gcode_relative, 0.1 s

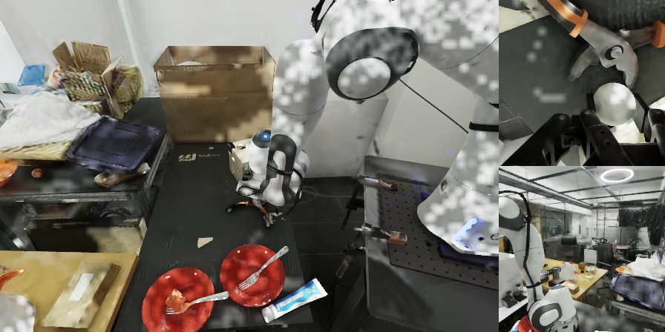R 524 -143 22, 11 -31 -94, 99 2 11, 39. Camera 342 545 725, 24 -74 -63, -95 -31 0

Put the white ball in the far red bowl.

G91 G1 X-1.1 Y0.3 Z1.1 A0.0 B0.0 C0.0 S0.1
